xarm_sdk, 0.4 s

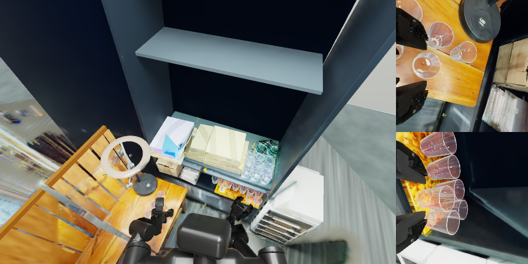R 452 -314 44, 70 -63 -35, -67 -74 0, 53. L 378 242 59, 58 1 -81, 0 -100 -1, 61. Camera -48 33 1397, 63 0 -78, 2 -100 2
right.set_servo_cartesian([452.2, -313.8, 43.9, -179.8, -69.7, -42.2])
right.set_gripper_position(552)
left.set_servo_cartesian([377.7, 242.3, 59.0, -179.6, -35.6, -0.1])
left.set_gripper_position(631)

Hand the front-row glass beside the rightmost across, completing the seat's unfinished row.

right.set_servo_cartesian([465.1, -326.2, 44.6, -179.8, -69.8, -42.4])
right.set_gripper_position(477)
left.set_servo_cartesian([378.7, 242.4, 59.8, -179.6, -35.8, 0.0])
left.set_gripper_position(627)
